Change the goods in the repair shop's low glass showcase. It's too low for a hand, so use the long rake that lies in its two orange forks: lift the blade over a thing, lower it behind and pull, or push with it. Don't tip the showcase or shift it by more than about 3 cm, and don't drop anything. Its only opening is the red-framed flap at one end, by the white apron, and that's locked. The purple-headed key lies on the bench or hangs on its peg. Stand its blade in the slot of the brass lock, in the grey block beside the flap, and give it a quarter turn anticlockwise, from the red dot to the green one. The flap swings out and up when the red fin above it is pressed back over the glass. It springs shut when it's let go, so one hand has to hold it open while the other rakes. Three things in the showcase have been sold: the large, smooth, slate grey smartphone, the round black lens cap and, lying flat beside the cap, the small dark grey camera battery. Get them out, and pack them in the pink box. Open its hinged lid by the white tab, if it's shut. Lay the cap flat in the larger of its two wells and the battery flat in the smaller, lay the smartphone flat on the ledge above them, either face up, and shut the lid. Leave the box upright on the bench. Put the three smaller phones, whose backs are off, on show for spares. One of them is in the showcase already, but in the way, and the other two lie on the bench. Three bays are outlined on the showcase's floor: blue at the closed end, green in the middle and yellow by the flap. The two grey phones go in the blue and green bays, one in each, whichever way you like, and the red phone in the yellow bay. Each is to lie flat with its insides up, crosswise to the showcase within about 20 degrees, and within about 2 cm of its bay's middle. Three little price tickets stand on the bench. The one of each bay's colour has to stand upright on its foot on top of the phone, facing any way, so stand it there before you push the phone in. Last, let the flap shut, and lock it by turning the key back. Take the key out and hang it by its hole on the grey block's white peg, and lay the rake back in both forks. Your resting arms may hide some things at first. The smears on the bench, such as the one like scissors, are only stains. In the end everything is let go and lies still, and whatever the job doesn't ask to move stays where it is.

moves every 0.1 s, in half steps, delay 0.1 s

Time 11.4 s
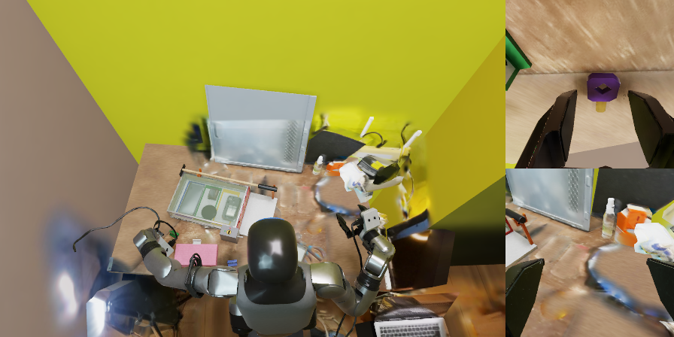C560 R571739354460532586591505540082e569744282 L394784341476595519436499423043e430725302

L502510499
L502512499
L503512500
L502512499
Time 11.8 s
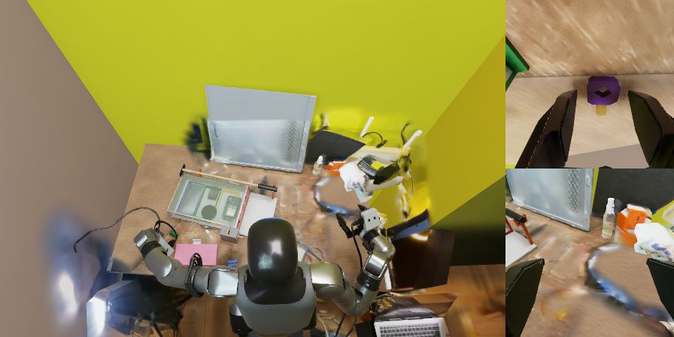C560 R571739354460532586591505540082e569744282 L393785341476595519436499423043e430725303

L500500500500500500500
L500500500
hold
hold
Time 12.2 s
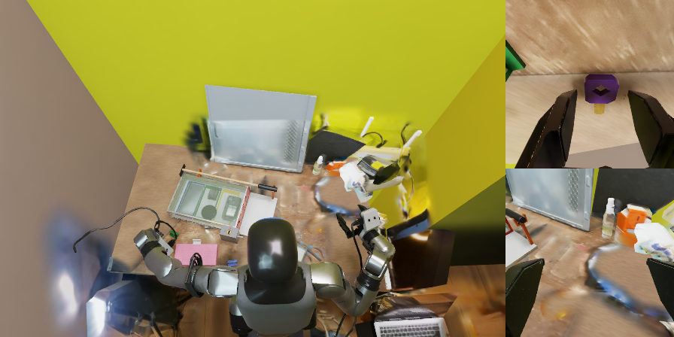C560 R571739354460532586591505540082e569744282 L393785341475595519436499423042e430725303

hold
L502502499498500501460
L502502499498500501460
L503502500500500500473
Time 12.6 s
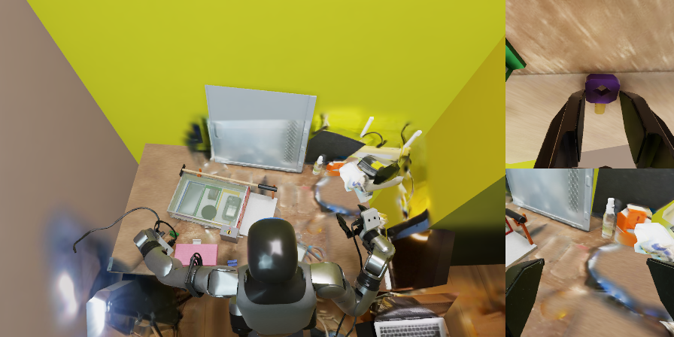C560 R571739354460532586591505540082e569744282 L393785341475595519436499423027e430725303

L501502502502500499476
L501502502502500499476
L501502502500500500476
hold
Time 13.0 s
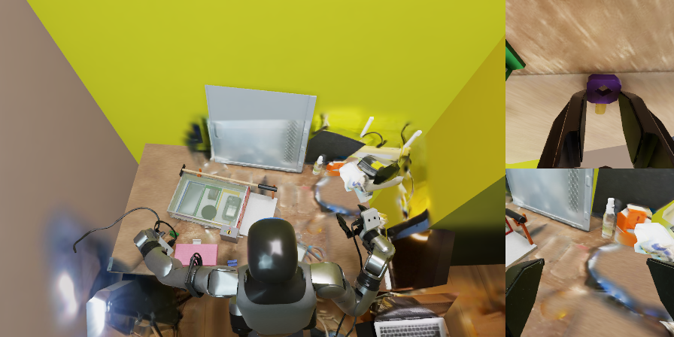C560 R571739354460532586591505540082e569744282 L393785341475595519436499423025e430725303

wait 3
L507458502500500497490
L510416503
L542396516507496482490
L576404531513494468490
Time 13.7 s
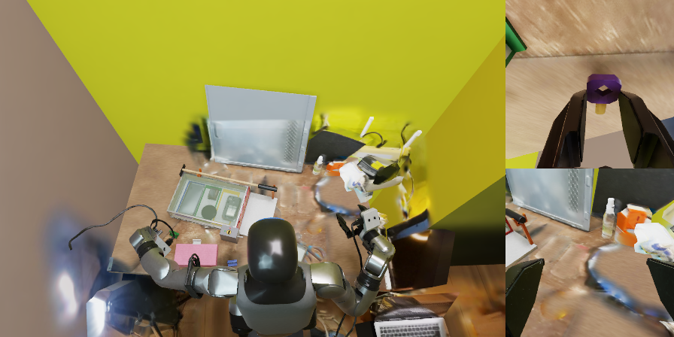C560 R571739354460532586591505540082e569744282 L392777340474595517437497422025e429722301

L597410539519492458490
L599408538519490458490
L581430534516494465490
L559450528512496473490
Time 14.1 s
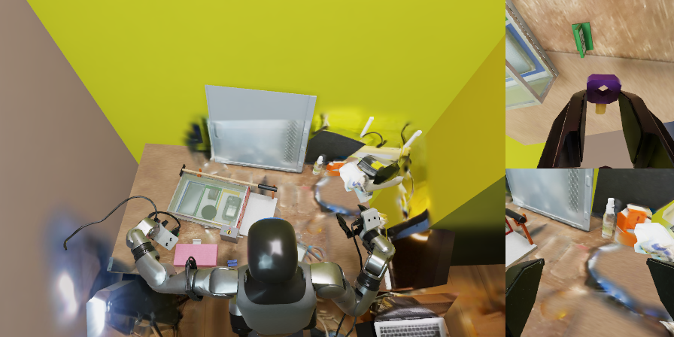C560 R571739354460532586591505540082e569744282 L405765343490598520442511419025e427719297

L540466520508496481490
L535472514505496484490
L534476512504496485490
L534476512505496484490
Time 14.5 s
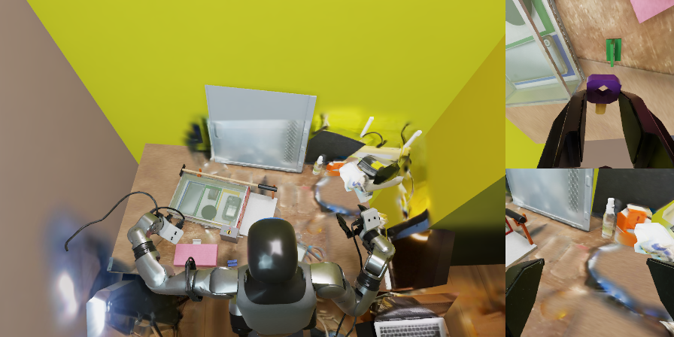C560 R571739354460532586591505540082e569744282 L413759346503597524447522418025e427717296

L524480509503496488490
L526484508503496488490
L530484510504496485490
L537488510501494482490
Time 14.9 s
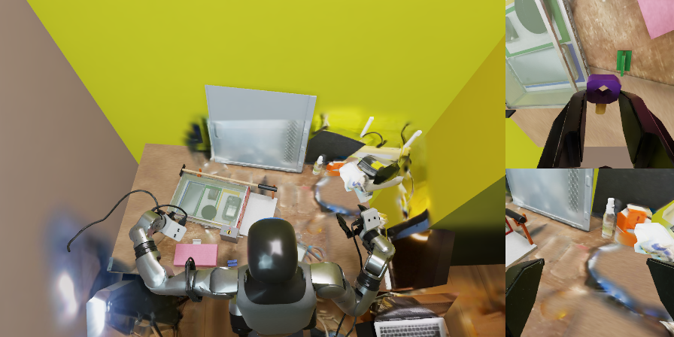C560 R571739354460532586591505540082e569744282 L418757347509597524451525417025e427716295

L538486511502494479490e499484498
L536490508500494480490e499480498
L536492505497494480490
L541494504499494478490
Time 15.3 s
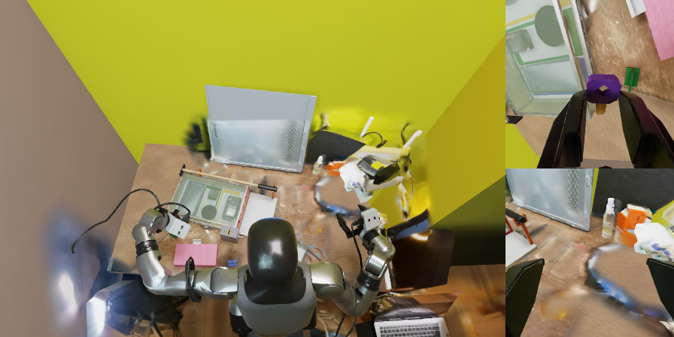C560 R571739354460532586591505540082e569744282 L424756348518596523457529415025e427714295

L541494504496496478490
L538492504496496478490
L528490507500496483490
L528496501497496482490
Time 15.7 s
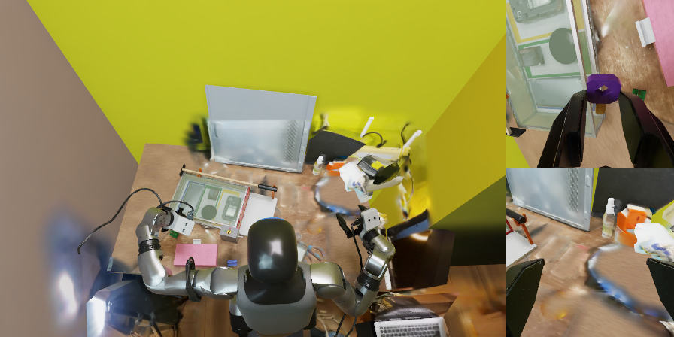C560 R571739354460532586591505540082e569744282 L430756348528594521462531413025e427714296

L534494502496496481490e501490504
L540494503493496478490e500490507
L538494501493496478490
L540494503494496475490
